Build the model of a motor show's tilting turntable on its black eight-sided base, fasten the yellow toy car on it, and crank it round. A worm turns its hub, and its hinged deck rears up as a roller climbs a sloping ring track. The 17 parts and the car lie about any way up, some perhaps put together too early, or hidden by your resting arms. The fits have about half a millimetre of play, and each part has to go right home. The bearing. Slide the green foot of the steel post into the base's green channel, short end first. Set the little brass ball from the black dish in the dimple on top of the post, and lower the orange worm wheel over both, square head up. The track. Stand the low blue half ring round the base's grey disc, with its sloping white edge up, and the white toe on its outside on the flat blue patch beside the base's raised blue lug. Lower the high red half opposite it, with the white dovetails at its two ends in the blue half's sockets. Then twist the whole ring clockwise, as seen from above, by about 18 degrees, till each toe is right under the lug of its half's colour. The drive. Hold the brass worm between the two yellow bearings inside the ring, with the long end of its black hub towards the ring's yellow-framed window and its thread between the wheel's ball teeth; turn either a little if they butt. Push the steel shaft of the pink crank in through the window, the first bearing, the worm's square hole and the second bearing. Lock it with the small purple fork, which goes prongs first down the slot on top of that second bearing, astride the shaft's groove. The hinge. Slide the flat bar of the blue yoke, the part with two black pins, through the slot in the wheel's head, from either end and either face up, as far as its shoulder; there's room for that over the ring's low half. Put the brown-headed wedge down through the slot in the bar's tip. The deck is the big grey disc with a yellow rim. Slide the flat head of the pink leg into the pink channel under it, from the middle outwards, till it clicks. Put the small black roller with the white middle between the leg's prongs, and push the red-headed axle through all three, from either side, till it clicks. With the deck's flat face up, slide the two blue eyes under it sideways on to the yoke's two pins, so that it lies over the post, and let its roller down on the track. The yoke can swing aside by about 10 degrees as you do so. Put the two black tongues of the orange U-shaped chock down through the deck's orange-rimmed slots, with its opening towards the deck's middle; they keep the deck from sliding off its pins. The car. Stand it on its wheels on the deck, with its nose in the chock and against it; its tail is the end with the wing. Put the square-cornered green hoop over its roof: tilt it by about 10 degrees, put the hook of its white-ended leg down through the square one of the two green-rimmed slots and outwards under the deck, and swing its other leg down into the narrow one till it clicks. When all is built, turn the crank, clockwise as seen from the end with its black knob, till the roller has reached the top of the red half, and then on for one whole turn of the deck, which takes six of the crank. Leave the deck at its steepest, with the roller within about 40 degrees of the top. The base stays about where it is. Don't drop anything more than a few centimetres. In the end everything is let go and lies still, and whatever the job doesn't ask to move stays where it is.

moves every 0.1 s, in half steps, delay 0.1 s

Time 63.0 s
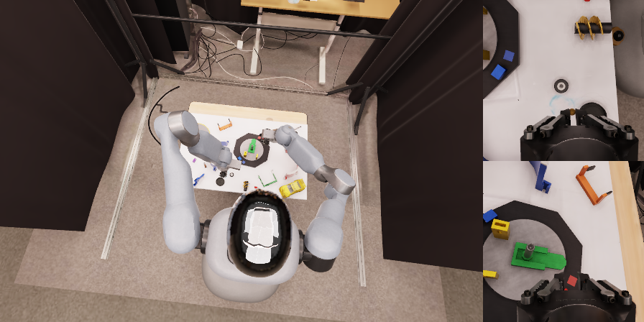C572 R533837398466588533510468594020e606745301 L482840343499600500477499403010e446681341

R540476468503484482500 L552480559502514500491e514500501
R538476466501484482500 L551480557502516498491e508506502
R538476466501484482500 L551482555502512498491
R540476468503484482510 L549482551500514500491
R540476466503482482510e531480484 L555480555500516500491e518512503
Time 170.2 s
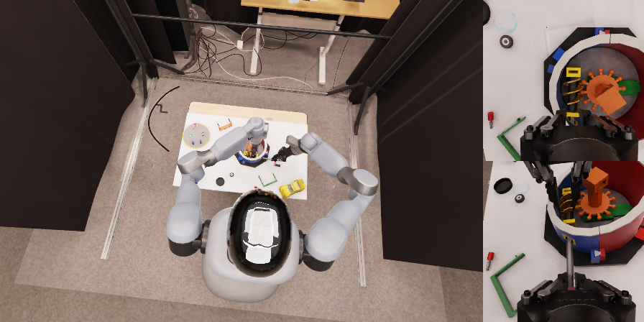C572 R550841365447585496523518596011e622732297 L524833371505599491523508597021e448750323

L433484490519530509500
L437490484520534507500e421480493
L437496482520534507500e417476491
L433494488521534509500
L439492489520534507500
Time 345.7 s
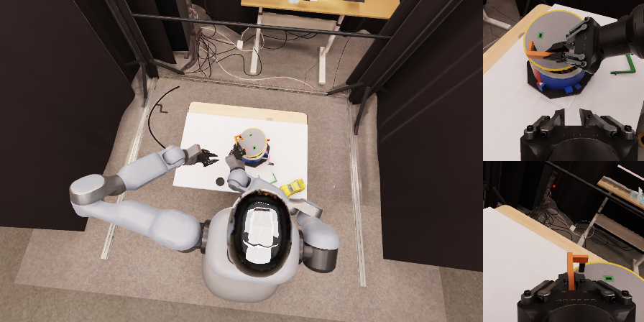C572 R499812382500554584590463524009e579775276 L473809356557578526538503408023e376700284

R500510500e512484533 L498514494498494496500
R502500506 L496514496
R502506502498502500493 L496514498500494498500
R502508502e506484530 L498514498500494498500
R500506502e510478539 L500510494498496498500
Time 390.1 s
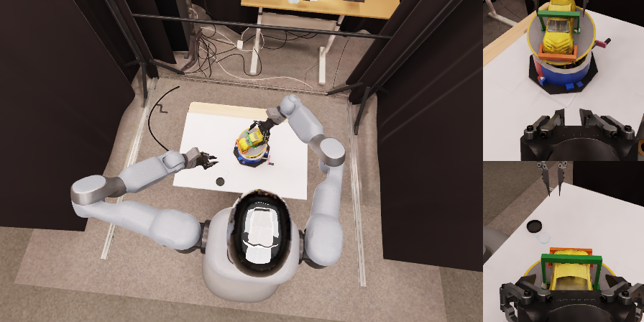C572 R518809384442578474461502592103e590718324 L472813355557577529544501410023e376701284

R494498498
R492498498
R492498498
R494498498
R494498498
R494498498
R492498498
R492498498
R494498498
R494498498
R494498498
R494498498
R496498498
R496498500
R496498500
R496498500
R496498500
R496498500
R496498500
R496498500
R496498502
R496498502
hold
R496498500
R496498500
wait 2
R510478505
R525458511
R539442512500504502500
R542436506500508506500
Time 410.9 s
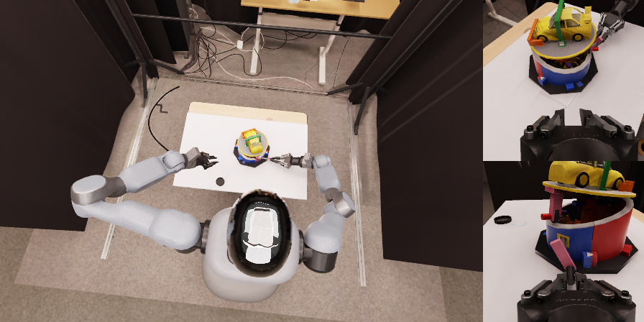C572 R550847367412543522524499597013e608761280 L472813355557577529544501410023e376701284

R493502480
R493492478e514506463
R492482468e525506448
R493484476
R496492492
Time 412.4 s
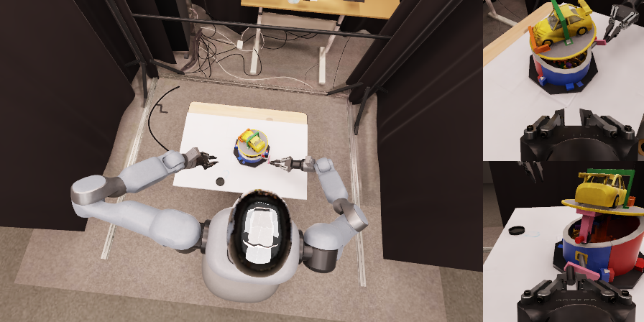C572 R548837360412543520523500597013e617759267 L472813355557577529544501410023e376701284

R513486553
R513506551
R512522539
R510534527
R509542520
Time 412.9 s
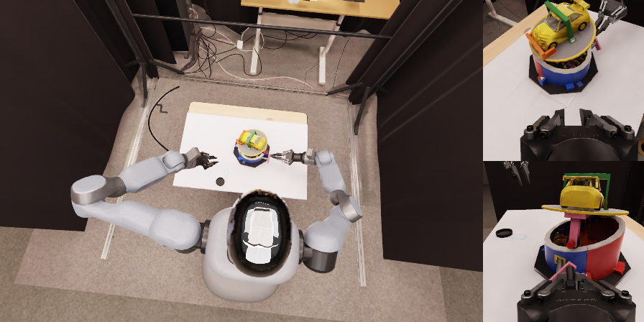C572 R550836370412542521523499597013e612759276 L472813355557577529544501410023e376701284

R506546502
R503546490
R498540474
R496534464
R491520454
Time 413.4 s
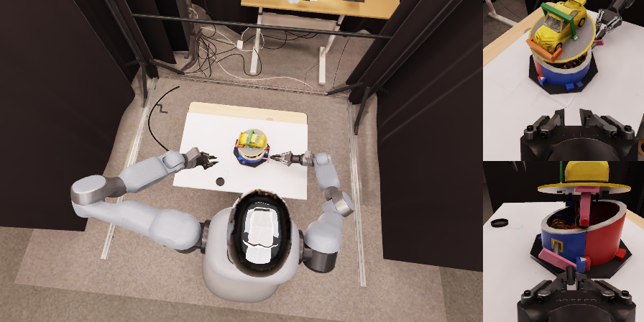C572 R550845370412542522524499597013e607761281 L472813355557577529544501410023e376701284

R491506450
R489488455
R490476463
R493464474
R495456484
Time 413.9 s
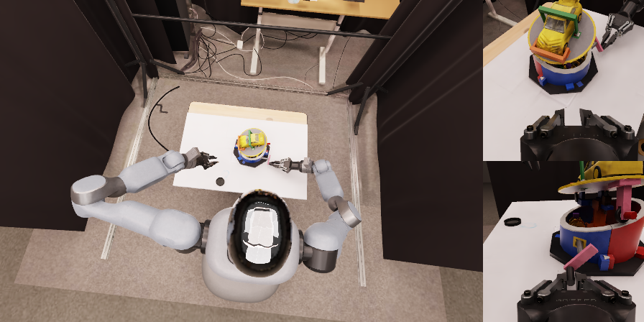C572 R548844360412543522524500597013e613762270 L472813355557577529544501410023e376701284

R500454502e517494475
R503456514e509496487
R506464530
R508472540
R513484549
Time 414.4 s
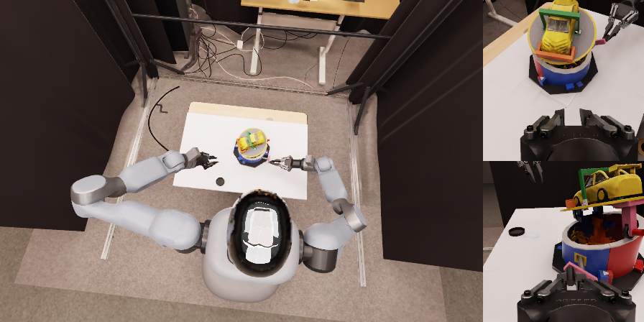C572 R548836360412543520522500598013e616760267 L472813355557577529544501410023e376701284

R515498555
R513518543
R512530533
R509540520
R507546510
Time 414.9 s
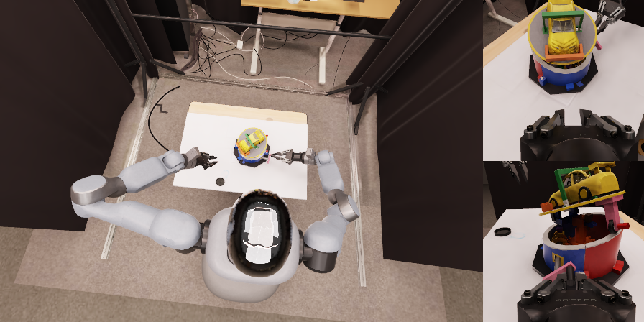C572 R550837371412542522523499597013e610760277 L472813355557577529544501410023e376701284

R504546494
R501542482
R496534468
R493528456
R491512450
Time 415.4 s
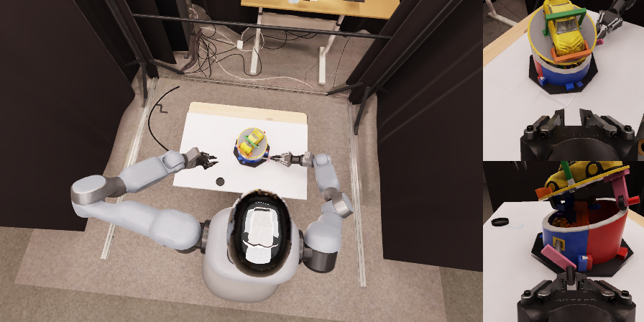C572 R550846369412542522524499597013e606762280 L472813355557577529544501410023e376701284

R489496453
R490478461
R490468469
R495458484
R498454494
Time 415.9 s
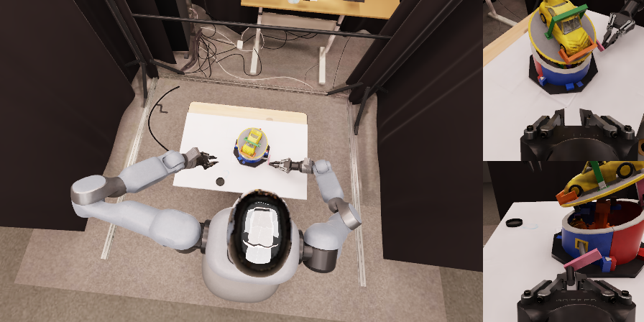C572 R548843359412543521524500597013e613762268 L472813355557577529544501410023e376701284

R501456510
R503460522
R508470532
R508478538
R510488533
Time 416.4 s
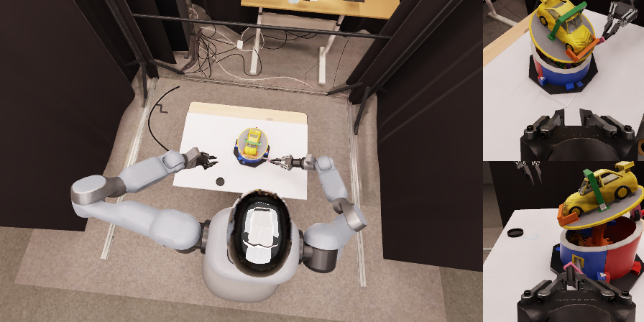C572 R549835362412543521523500597013e616760267 L472813355557577529544501410023e376701284

R507496520
R505502514
R505506514
R505506514
R505506512
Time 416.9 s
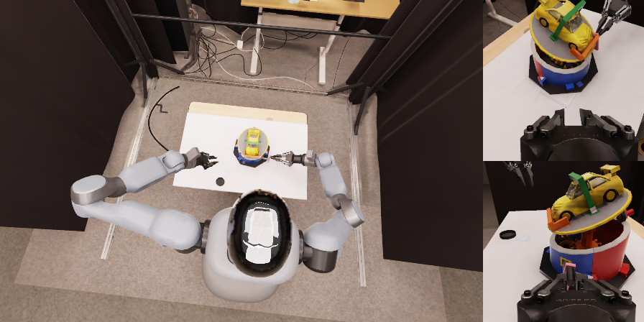C572 R550834367412542522524499597013e614760272 L472813355557577529544501410023e376701284

R505508510
R505508512
R504506508
R504504504
hold
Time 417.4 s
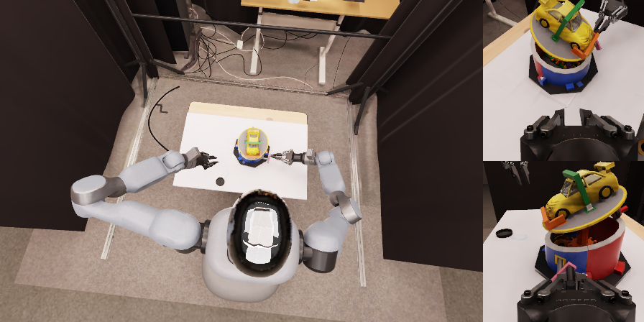C572 R550835369412542522524499597013e612760275 L472813355557577529544501410023e376701284

hold
hold
hold
hold
hold
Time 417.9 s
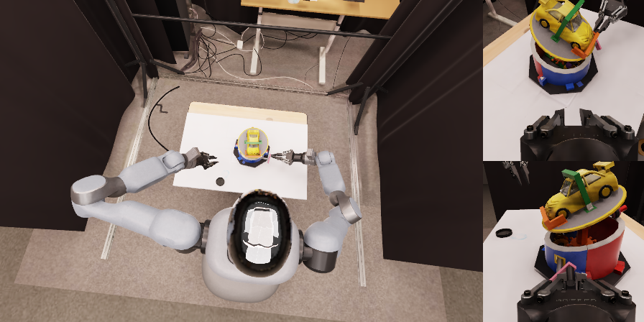C572 R551835369412542522524499597013e612760275 L472813355557577529544501410023e376701284

hold
hold
hold
hold
R500500500500500498518
R500500500500500498518
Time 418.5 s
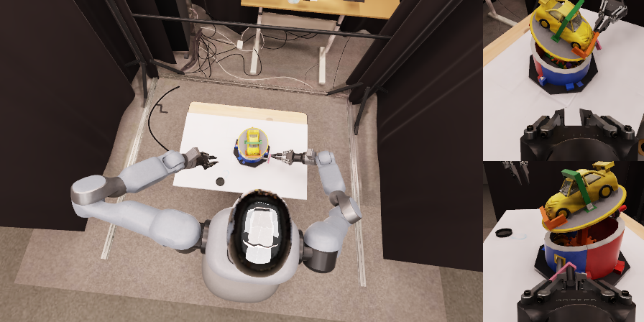C572 R551836369412543522524499597015e612760275 L472813355557577529544501410023e376701284

R498498500500500500513
hold
hold
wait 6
R520490495
R540480492
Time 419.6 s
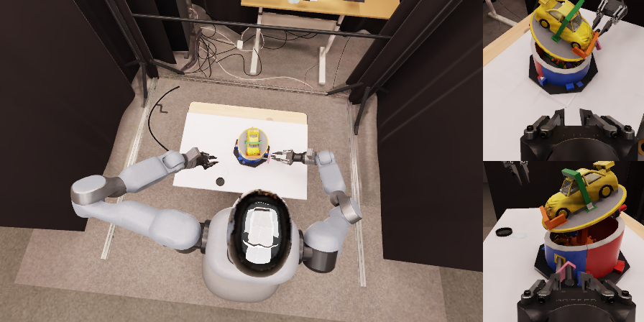C572 R551835369412543521523499597030e613759274 L472813355557577529544501410023e376701284

R554460491
R550444491
R542430492
R538426492
R520454495
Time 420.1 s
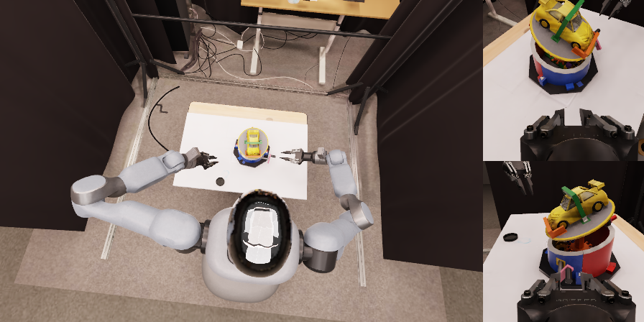C572 R562823366412543521524500597030e621755269 L472813355557577529544501410023e376701284

R506484500
hold
hold
hold
hold
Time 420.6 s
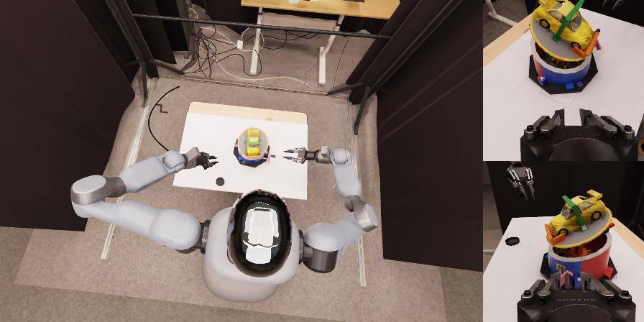C572 R564819366412543521523499597030e624753267 L472813355557577529544501410023e376701284

hold
hold
hold
hold
hold
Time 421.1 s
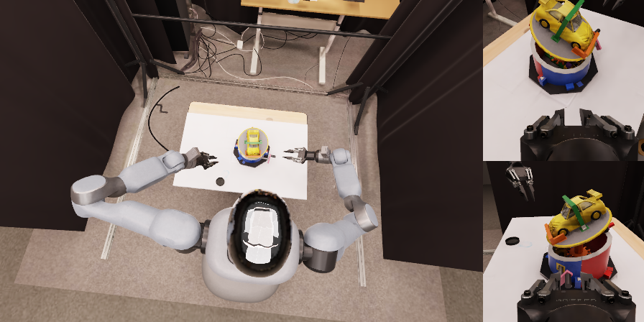C572 R564819366412543521523499597030e624753267 L472813355557577529544501410023e376701284

hold
hold
hold
hold
hold
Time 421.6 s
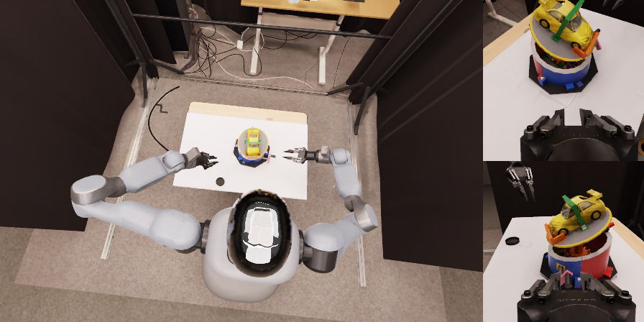C572 R564819366412543521523499597030e624753267 L472813355557577529544501410023e376701284

done
